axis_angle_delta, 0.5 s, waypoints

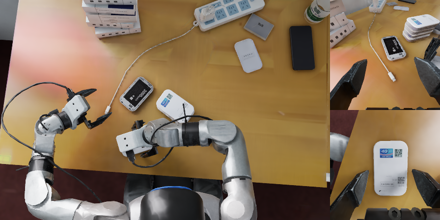R 195 94 20, -12 39 -91, 97 26 -1, 75. L 311 194 87, 45 -78 -43, -86 -51 1, 77. Camera 131 14 1115, 14 0 -99, -4 -100 0

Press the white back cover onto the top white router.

right position: -0.1 0.0 -0.7; rotation: -0.35 -0.52 0.78 0.1; gripper: 7.6
left position: 0.0 0.0 0.0; gripper: 7.8
